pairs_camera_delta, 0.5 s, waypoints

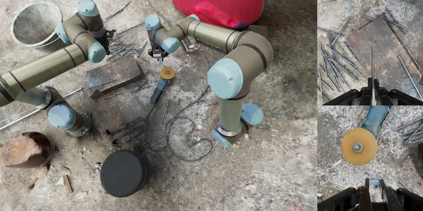R 11 -297 1130, 12 31 94, -99 4 11, 23. L -292 -300 1017, 0 31 95, -16 94 -31, 6. Camera 1082, -1 -28 -96

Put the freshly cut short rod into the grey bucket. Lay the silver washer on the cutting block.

R: position x=-158 y=+21 z=-28 rotation rx=-0.2 ry=-3.3 rz=+1.0 grip=-12 | L: position x=-174 y=-96 z=-69 rotation rx=+0.9 ry=-0.1 rz=-1.1 grip=-6
